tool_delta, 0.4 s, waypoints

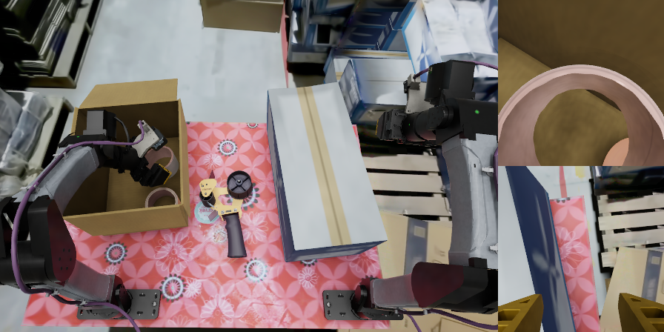R 353 578 370, 6 87 48, 99 0 -12, 47. L -230 755 363, 59 77 26, 59 -18 -79, 85. Camera 850, 2 90 43, 100 -2 0

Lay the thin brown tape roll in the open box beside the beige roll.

R500500500500500500499 L482491523502500500459
